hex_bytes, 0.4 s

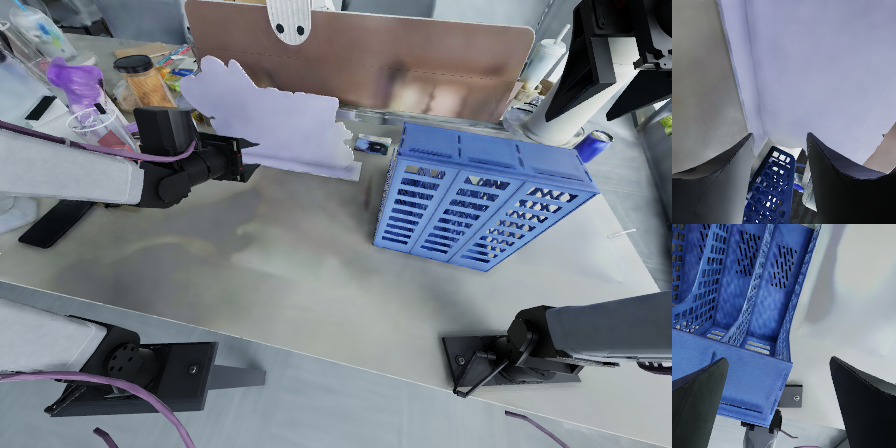R 340 159 304, -3 88 46, 100 0 6, 87. L -191 353 436, 20 45 87, 8 -89 44, 44. Camera 459, 1 82 57, 100 -2 0

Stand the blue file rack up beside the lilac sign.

8008008008008008000008008098018008008007AC
